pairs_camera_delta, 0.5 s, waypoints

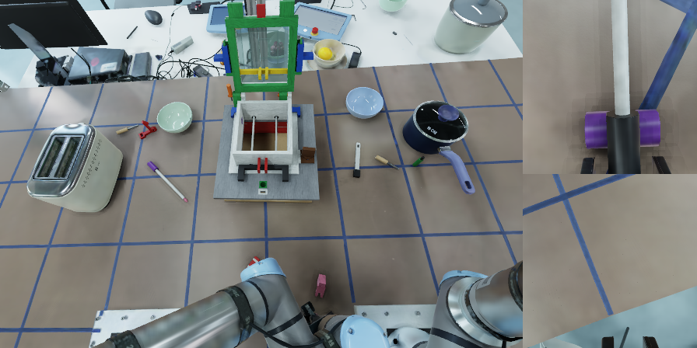R 762 382 280, 7 44 90, 95 25 -20, 20. L 134 417 652, -9 48 87, -48 -79 39, 37. Camera 795, -6 -41 -91

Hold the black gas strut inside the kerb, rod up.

R: position x=+0 y=+0 z=+0 rotation rx=+0.4 ry=-0.5 rz=-0.6 grip=-1 | L: position x=+0 y=+2 z=+3 rotation rx=+0.0 ry=-0.2 rz=+0.0 grip=-1
